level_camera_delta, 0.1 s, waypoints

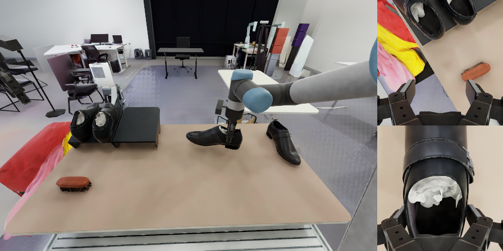R 202 459 560, 0 100 0, 28 0 96, 75. L -545 215 448, 1 99 15, 87 6 -49, 66. Camera 573, 1 59 81, 100 -1 0

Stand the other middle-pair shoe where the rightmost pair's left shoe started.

R522504500500458500460 L500500500500500500499
